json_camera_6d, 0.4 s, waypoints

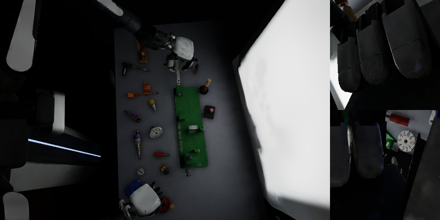R -70 362 761, -10 14 98, -82 55 -16, 47, tips 33 108 70, 35 35 77, 22 72 5, 35 72 -11, 50 70 -24. L 64 -187 874, 2 88 47, 100 -5 4, 26, tips 37 -97 72, 37 -45 73, 19 -71 12, 34 -70 -2, 41 -78 -26. Camera 866, 0 -29 -96
{"right": {"position": [-0.070, 0.362, 0.761], "rotation": [0.564, 0.823, -0.064, -0.820, 0.549, -0.163], "gripper": 0.047, "thumb": [0.033, 0.108, 0.070], "index": [0.035, 0.035, 0.077], "middle": [0.022, 0.072, 0.005], "ring": [0.035, 0.072, -0.011], "little": [0.050, 0.070, -0.024]}, "left": {"position": [0.064, -0.187, 0.874], "rotation": [-0.056, -0.466, 0.883, 0.998, -0.047, 0.038], "gripper": 0.026, "thumb": [0.037, -0.097, 0.072], "index": [0.037, -0.045, 0.073], "middle": [0.019, -0.071, 0.012], "ring": [0.034, -0.070, -0.002], "little": [0.041, -0.078, -0.026]}}

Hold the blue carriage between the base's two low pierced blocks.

{"right": {"position": [-0.070, 0.362, 0.761], "rotation": [0.569, 0.819, -0.080, -0.817, 0.552, -0.165], "gripper": 0.000, "thumb": [0.034, 0.096, 0.068], "index": [0.035, 0.047, 0.074], "middle": [0.022, 0.072, 0.005], "ring": [0.035, 0.072, -0.011], "little": [0.050, 0.070, -0.024]}, "left": {"position": [0.064, -0.187, 0.874], "rotation": [-0.061, -0.463, 0.884, 0.998, -0.042, 0.046], "gripper": 0.033, "thumb": [0.037, -0.097, 0.071], "index": [0.037, -0.045, 0.073], "middle": [0.019, -0.071, 0.012], "ring": [0.034, -0.070, -0.002], "little": [0.041, -0.078, -0.026]}}
